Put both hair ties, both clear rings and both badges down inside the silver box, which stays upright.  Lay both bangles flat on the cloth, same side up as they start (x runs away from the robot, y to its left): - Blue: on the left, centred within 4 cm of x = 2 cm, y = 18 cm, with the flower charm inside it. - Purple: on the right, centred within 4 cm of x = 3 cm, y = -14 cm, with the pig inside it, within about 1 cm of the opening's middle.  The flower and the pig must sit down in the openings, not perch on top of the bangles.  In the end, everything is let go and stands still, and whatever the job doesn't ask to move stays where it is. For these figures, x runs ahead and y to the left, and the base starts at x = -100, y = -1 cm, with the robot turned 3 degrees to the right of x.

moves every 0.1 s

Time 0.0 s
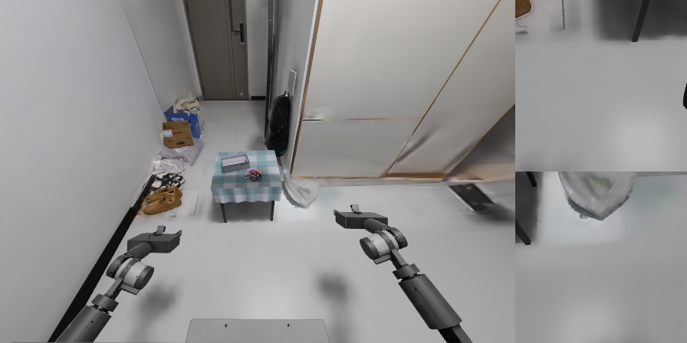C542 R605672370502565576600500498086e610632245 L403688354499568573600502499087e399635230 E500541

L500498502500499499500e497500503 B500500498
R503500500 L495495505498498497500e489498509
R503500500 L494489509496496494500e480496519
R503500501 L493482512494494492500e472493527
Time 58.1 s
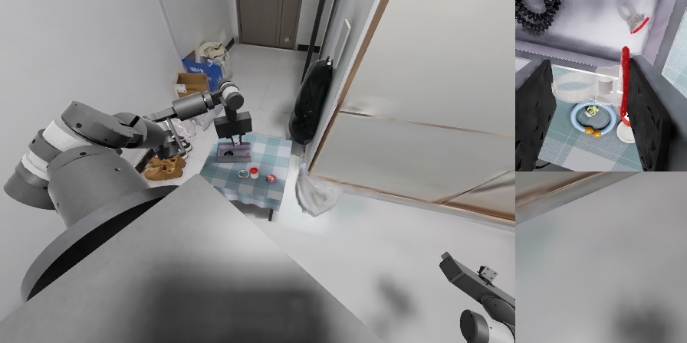C556 R671664271552565555573500432086e592626174 L474666405503600507597496526031e419595359 E542556

L498551511503510499500e502517489
L494560510505513500500e501520485
L490556506504512501500e501519486
L491537503502508501500e501512490
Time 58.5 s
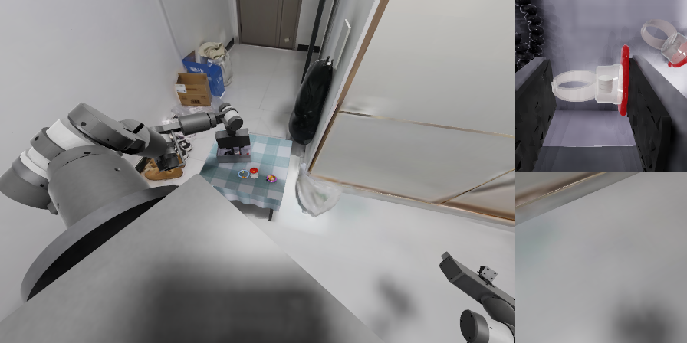C556 R671664271552565555573500432086e592626174 L471689409504599512600495508031e420602354 E542556

L497514500501503500500e500505496
hold
hold
hold
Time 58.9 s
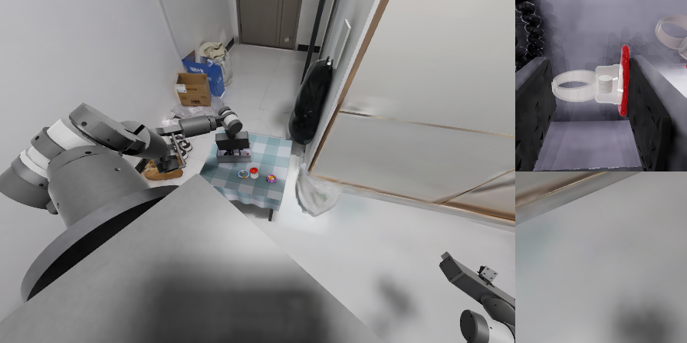C556 R671664271552565555573500432086e592626174 L471691409504599513600495507031e420603353 E542556

hold
L500499500500500500514
L500499500500500500509
hold
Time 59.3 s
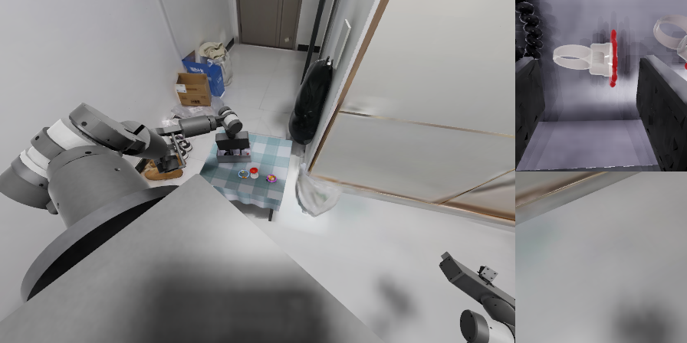C556 R671664271552565555573500432086e592626174 L471691409504599513600495506041e420603353 E542556

hold
hold
hold
hold
L502485500500503501500e498497502
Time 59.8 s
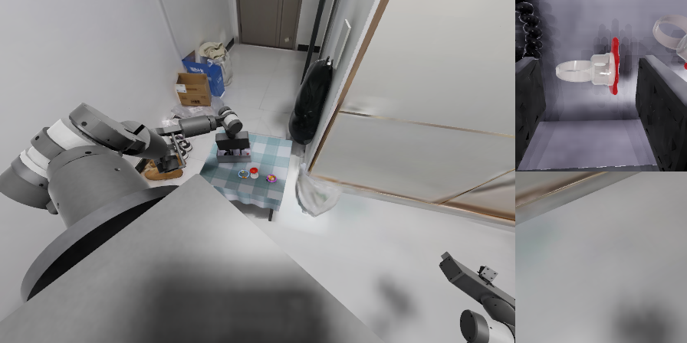C556 R671664271552565555573500432086e592626174 L472689408504599512600495506041e419602353 E542556

L504458497500510501500e493491506
L503454496501511501500e491490506
L500478498501505501500e496495503
L499497500
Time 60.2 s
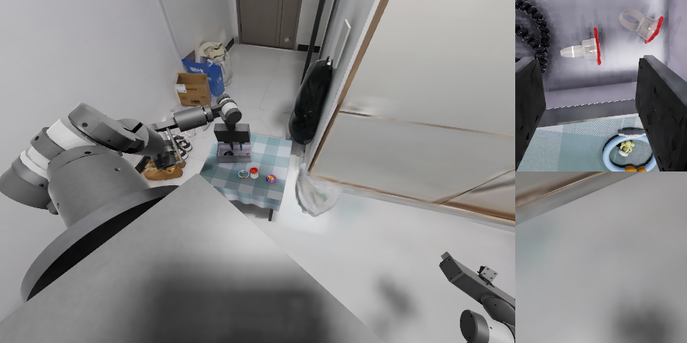C556 R671664271552565555573500432086e592626174 L473676408505599513600496495041e418600354 E542556

hold
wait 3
L524503481499507502500e514507498
L567503445500520503500e541518491
L575497439501522502500e544519488
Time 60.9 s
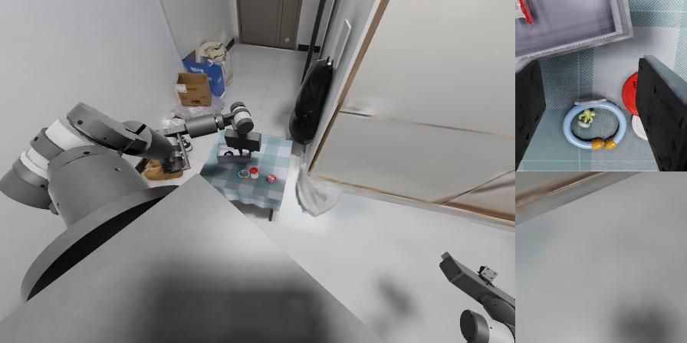C556 R671664271552565555573500432086e592626174 L490677393504599512597499477041e426604353 E542556

L537497471501511501500e523508494
L507498496
hold
hold
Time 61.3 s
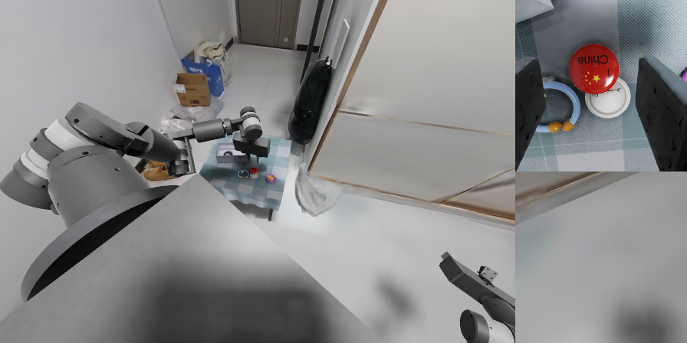C556 R671664271552565555573500432086e592626174 L495676389504599513596500471041e431606351 E542556

hold
L502515500500503500500e503505495
L505543498500509501500e508514486
L503548495500511502500e509515484
L501523496500505501500e504508492
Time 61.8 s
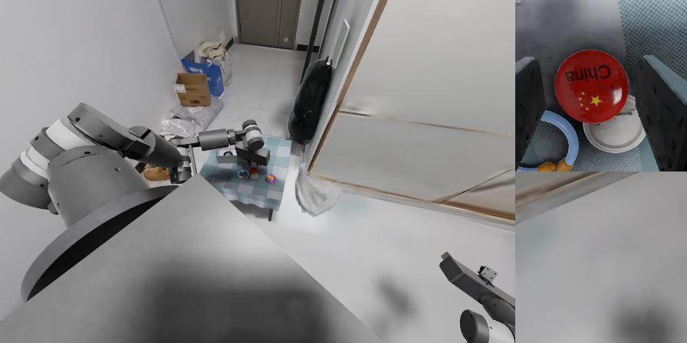C556 R671664271552565555573500432086e592626174 L496690388503599513592502461040e434610347 E542556

L500504499
hold
hold
hold
L499503498493500502513
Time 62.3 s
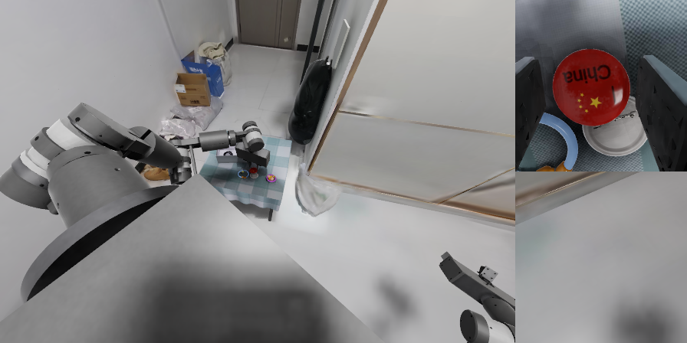C556 R671664271552565555573500432086e592626174 L496691388503599511592502460045e435610347 E542556

L499506495485500504513
L500506497491499502500
L502506499
L500509499
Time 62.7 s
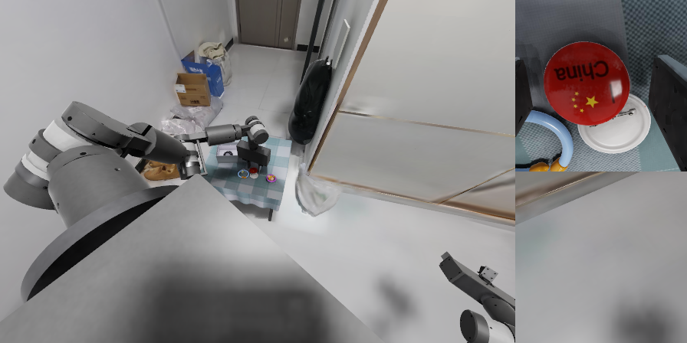C556 R671664271552565555573500432086e592626174 L496694387501600500592499461053e440607350 E542556

L500508500
L500506500
L500504500
L500504500
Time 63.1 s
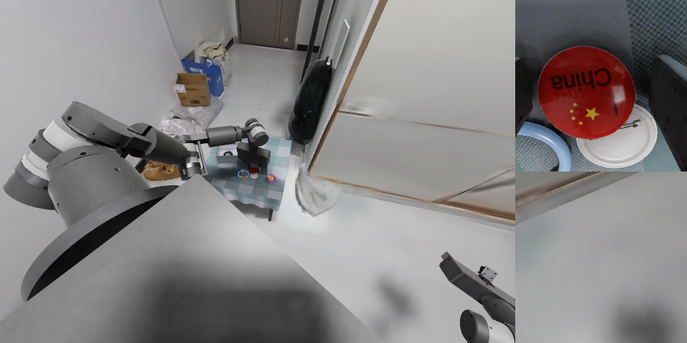C556 R671664271552565555573500432086e592626174 L496696387501600500592499461053e441607349 E542556

L500503500500500500495
L500501500500500500495
L500500500500500500490
L500500500500500500490
